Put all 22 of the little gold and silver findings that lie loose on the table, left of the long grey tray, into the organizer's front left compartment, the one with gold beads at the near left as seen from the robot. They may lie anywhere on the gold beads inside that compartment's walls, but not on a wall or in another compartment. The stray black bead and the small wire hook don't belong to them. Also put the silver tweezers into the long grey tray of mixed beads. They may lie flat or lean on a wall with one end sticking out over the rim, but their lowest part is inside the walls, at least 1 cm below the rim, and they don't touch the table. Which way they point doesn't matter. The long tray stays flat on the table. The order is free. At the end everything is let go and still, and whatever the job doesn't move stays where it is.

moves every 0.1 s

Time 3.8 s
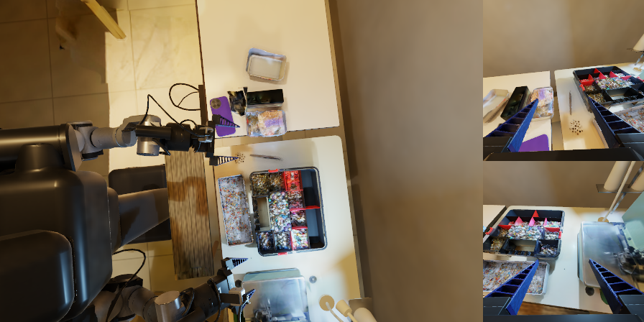C588 R508723161578559518522501402104e403716144 L497718272597525495495501400104e366714274

L500503498501500504460
L500506497501501508460
L501507494501502513460e523500523
L501511494503502518460e534499531
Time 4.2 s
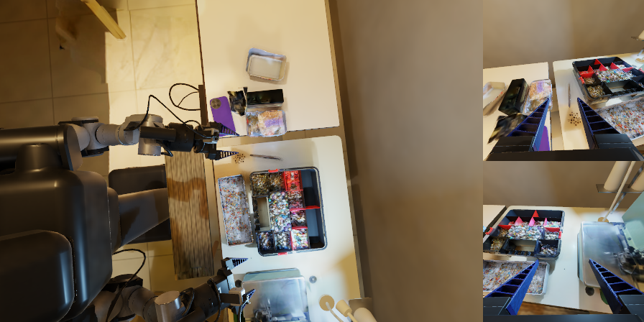C588 R508723161578559518522501402104e403716144 L497723271591541495494501400052e373714278

L502513490505504522471
L502516488504504525486
L502518489504504527500
L502520489505505529500e573482514
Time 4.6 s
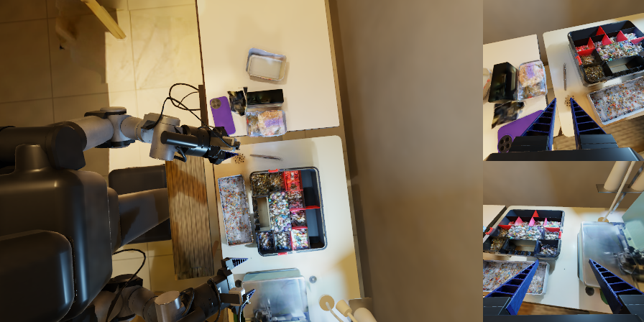C588 R508723161578559518522501402104e403716144 L496731267568573493487503401030e397712285

L503522491505504530500e572475511
L502523493505504531500
L501522494505504530500
L501521495504504528500
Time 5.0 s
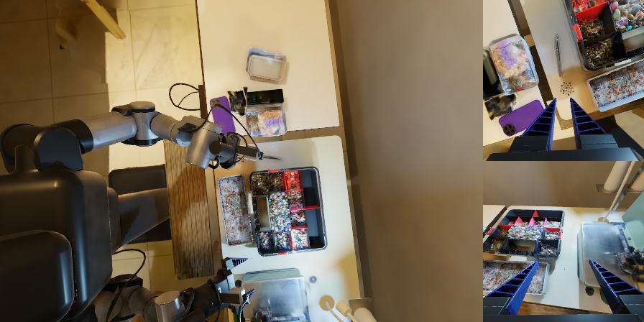C588 R508723161578559518522501402104e403716144 L496741263531595495479502402030e423701285

L500520495503503525500e545461502
L499517502505502522500e538464496
L500512502504502516500
L499509500502501511500
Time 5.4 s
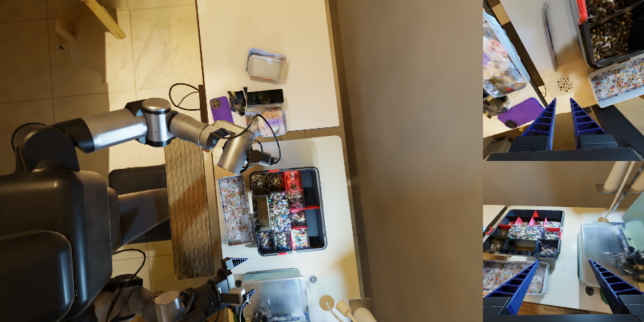C588 R508723161578559518522501402104e403716144 L496747263504600499476500403030e437689283

L499505499501500506500
Le504493502
Le501495505
L500500503
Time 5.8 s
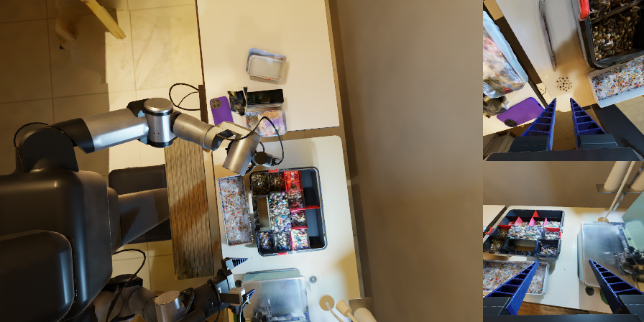C588 R508723161578559518522501402104e403716144 L496748263500600500475500403030e439686283

hold
hold
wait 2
L492510499500495500487
L485519498500489500487
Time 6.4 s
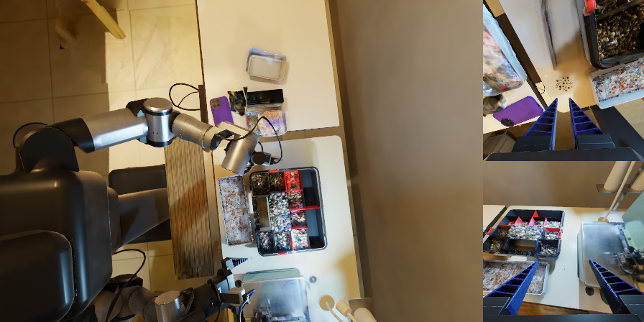C588 R508723161578559518522501402104e403716144 L494750263500600500481500402022e438688283

L486526498500488500492
L491526498500490500500e491507508
L495516499500494500500e496500508
L498505503
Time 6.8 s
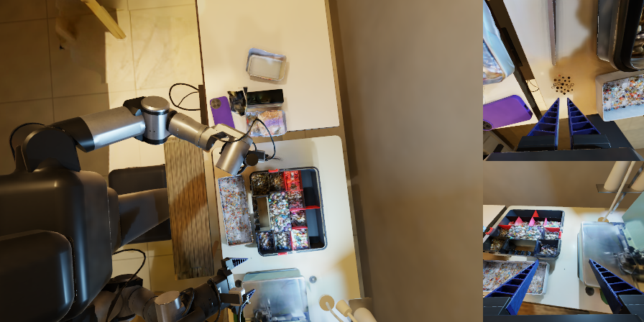C588 R508723161578559518522501402104e403716144 L490758262500600500493500400017e434691285

hold
hold
L500503500
L501506500
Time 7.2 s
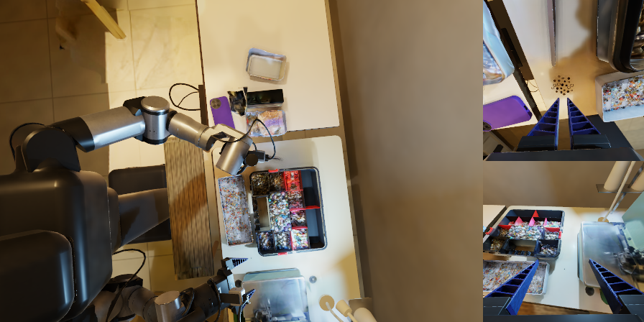C588 R508723161578559518522501402104e403716144 L491758262500600500493500400017e434691286

L500508500
L499508500e502495505
L499506500e502493507
L501502503
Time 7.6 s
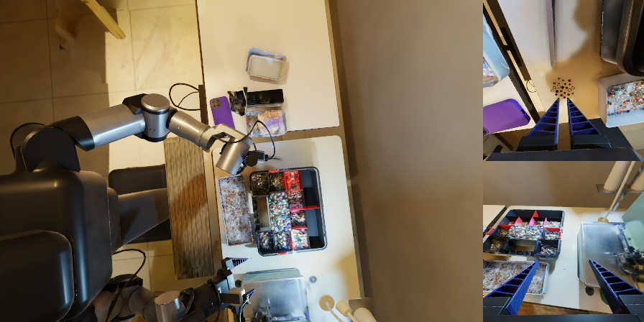C588 R508723161578559518522501402104e403716144 L490761262500600500493500400017e434690287

L500501500
L500502500
L500502500
L500502500e503493506
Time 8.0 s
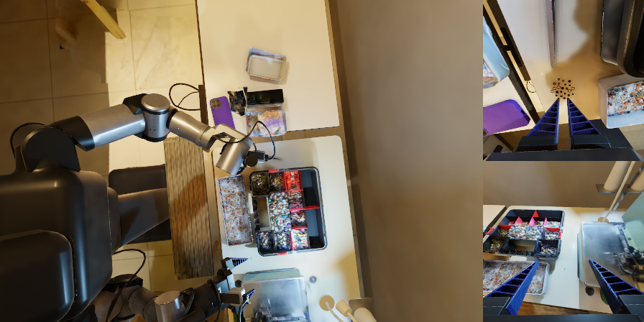C588 R508723161578559518522501402104e403716144 L490762262500600500493500400017e435689287

L500503500e503492507
L501502503
L500502501
L500500500
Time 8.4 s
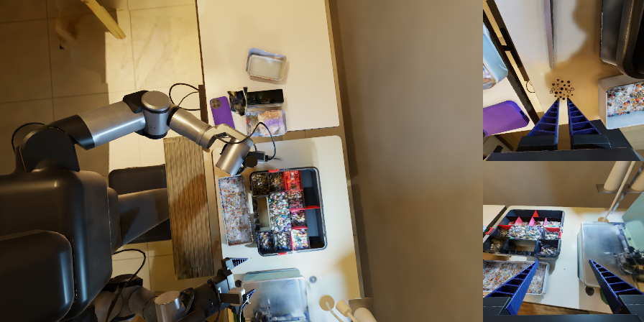C588 R508723161578559518522501402104e403716144 L491762262500600500493500400017e435687288

hold
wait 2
L499501501
L498501502
L498501502500500500488
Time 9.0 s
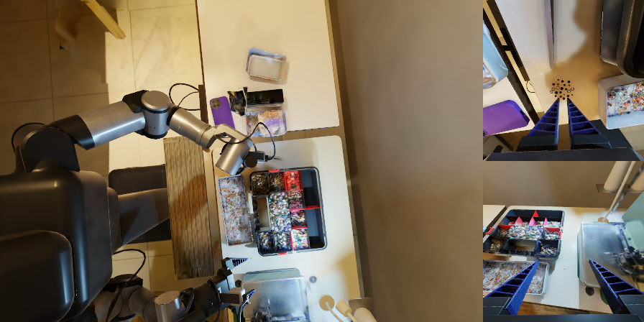C588 R508723161578559518522501402104e403716144 L491762262500600500493500400014e435687288

L498501501500500500488
L499501501500500500495
hold
hold
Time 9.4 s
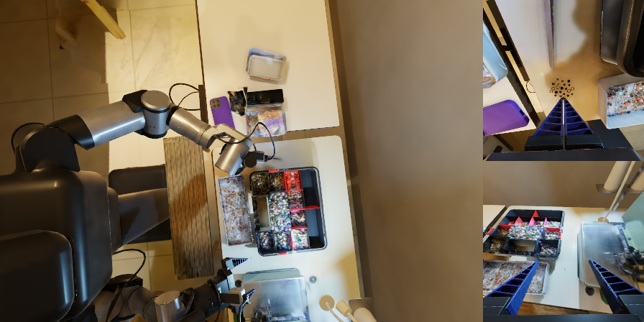C588 R508723161578559518522501402104e403716144 L490762262501600500493500400005e435687289

hold
L499492501
L499484501
L502467499e507482512
L503455499e509474514
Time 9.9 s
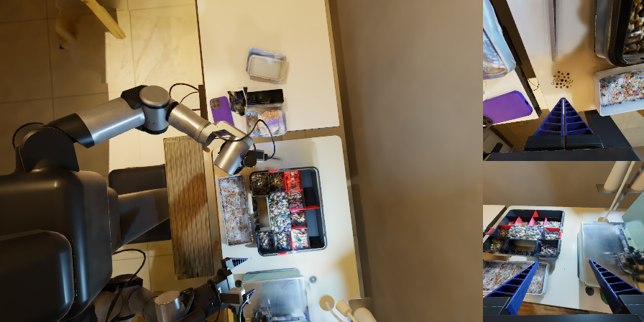C588 R508723161578559518522501402104e403716144 L489753262499600500494500400005e436684291

L504470501
L502491499
hold
hold
L505492494499503498500
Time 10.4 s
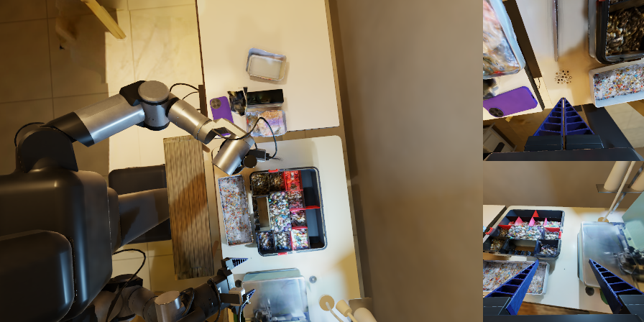C588 R508723161578559518522501402104e403716144 L490748262501600500492500400005e438680293

L510485489498505496500
L522481476496508492500
L531481467496511489500e512485493
L538487459495513487500e514486487
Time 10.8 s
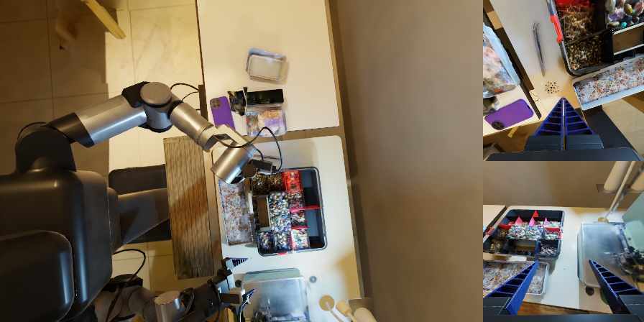C588 R508723161578559518522501402104e403716144 L500741251513599494479496402005e441677290

L540494459496513486500
L536508461496512488500
L533517465496511489500
L521522480498506494500
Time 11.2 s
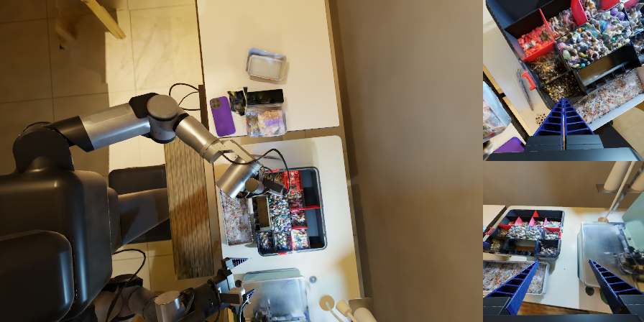C588 R508723161578559518522501402104e403716144 L514745236527595485462496407005e444677282

L511522490499502498500
L505513498
L501505500
hold
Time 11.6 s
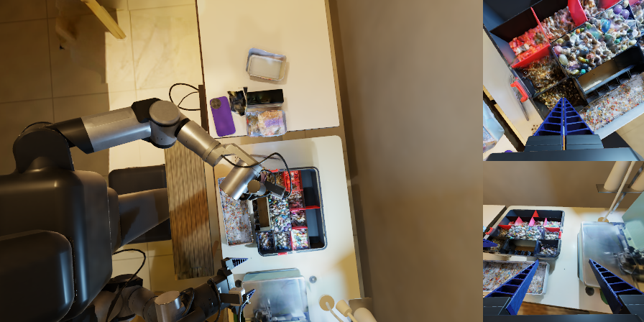C588 R508723161578559518522501402104e403716144 L516749234528595484462496408005e444679279

hold
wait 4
L500500500500500500510
L500499500500500500510
L498493502500500500506
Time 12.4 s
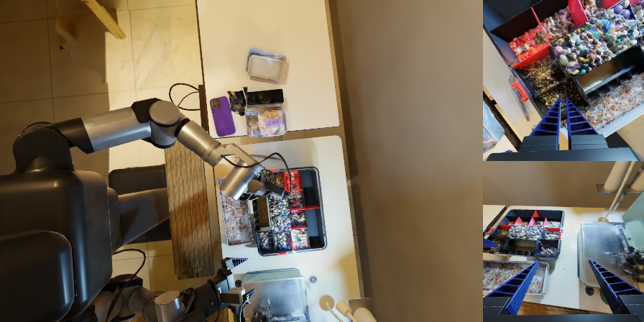C588 R508723161578559518522501402104e403716144 L516749235528595484462496408013e444678280

L495486504
L489479513502504503500
L483476521505509506500
L480482532507512507500
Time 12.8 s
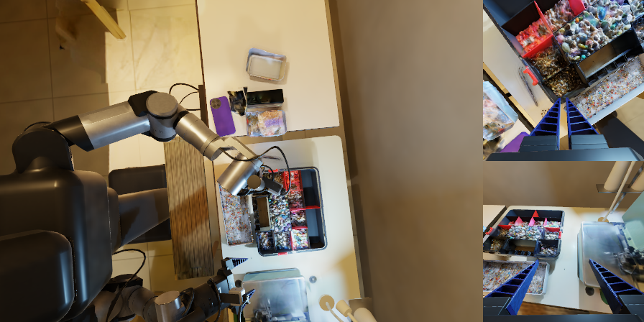C588 R508723161578559518522501402104e403716144 L510742241521597487453498412013e444675285

L476491538507514508500
L477512539508514509500
L480528534509514510500
L484538523508512510500
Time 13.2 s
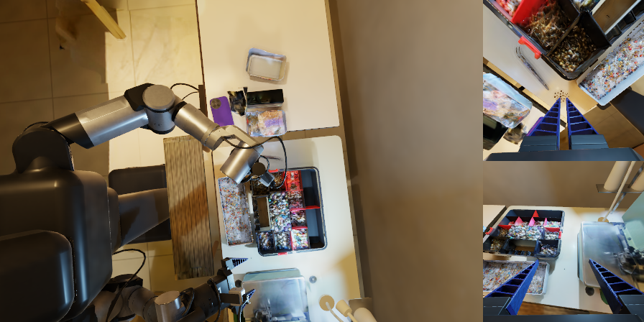C588 R508723161578559518522501402104e403716144 L502748255506600495436500423013e444674288

L491539514507511508500
L496531506504506505500
L498522504
L500510502
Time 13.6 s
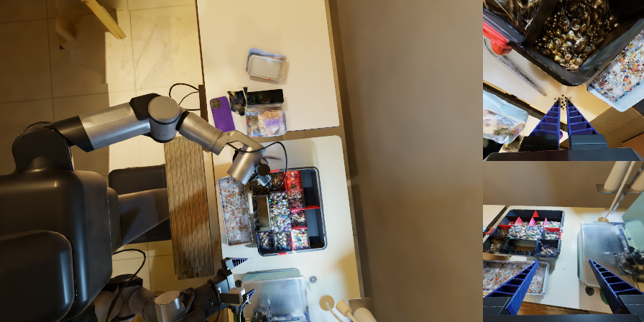C588 R508723161578559518522501402104e403716144 L500759258500600500430500428013e445677282

L499504501
hold
hold
hold
L500502500
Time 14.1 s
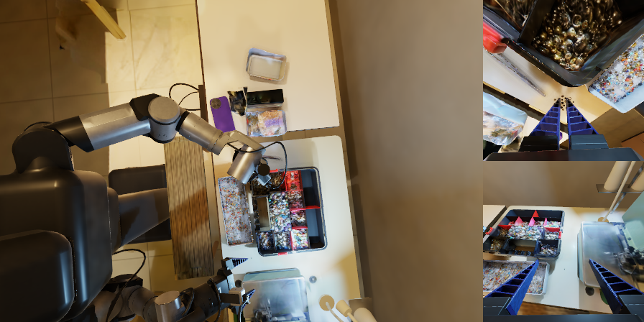C588 R508723161578559518522501402104e403716144 L500759258500600500430500428013e444677282

L499504501
L499505501
L499506501
L499505500
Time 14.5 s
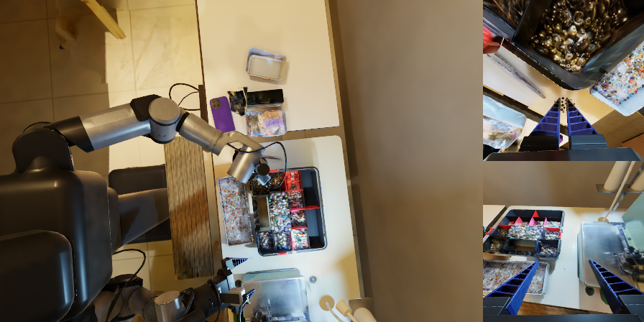C588 R508723161578559518522501402104e403716144 L500761258500600500430500428013e444678282

L499504500
L499502500500500500492
L499501501500500500492
hold
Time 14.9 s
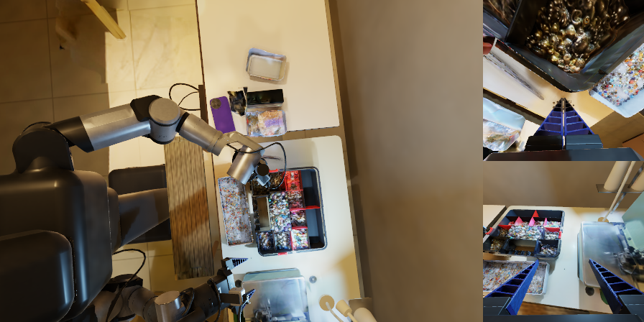C588 R508723161578559518522501402104e403716144 L500762258500600499430500429004e444678282

hold
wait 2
L500492501
L500484501
L501467499
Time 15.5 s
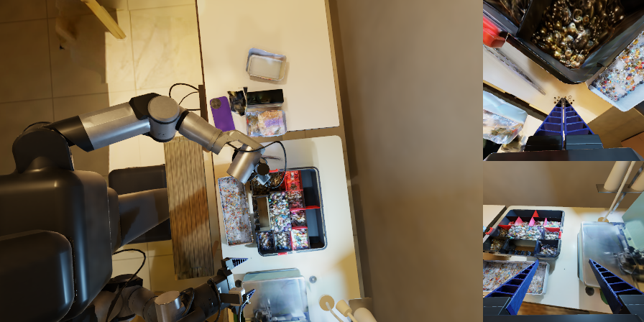C588 R508723161578559518522501402104e403716144 L499757259499600500430500428004e444676283

L501455498
L503469497
L502490497
L500499499
